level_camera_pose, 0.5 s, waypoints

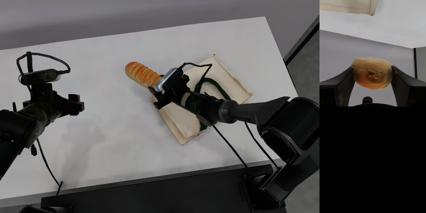R -6 692 384, -64 45 62, -69 1 -72, 52. L -260 589 280, 2 77 64, -100 0 3, 59. Camera 880, 0 92 40, 100 0 0
R498673346436545562431501428052 L435647320502577564400500503059

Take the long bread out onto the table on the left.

R477677342426546549445501416041 L416647313495578562400500492059
